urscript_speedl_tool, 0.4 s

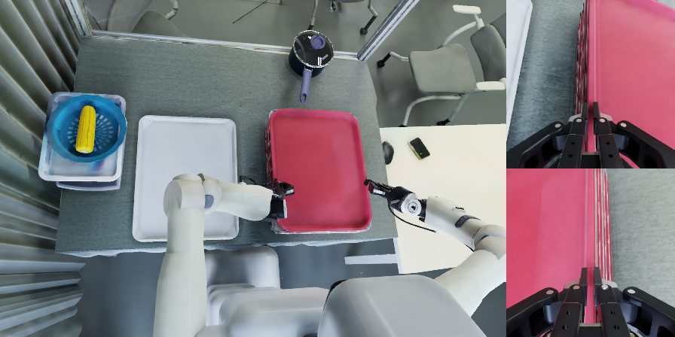R 617 1020 284, -30 77 56, 94 34 4, 9. L 274 1022 270, 25 77 59, 94 -35 4, 9. Camera 1140, 19 94 29, 98 -19 0

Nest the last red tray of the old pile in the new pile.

speedl(in_tool([0.002, 0.000, -0.002, 0.00, 0.01, 0.00]), a=5) # right
rq_move(168) # right
speedl(in_tool([0.004, 0.001, -0.003, 0.00, 0.01, 0.00]), a=5) # left
rq_move(168) # left
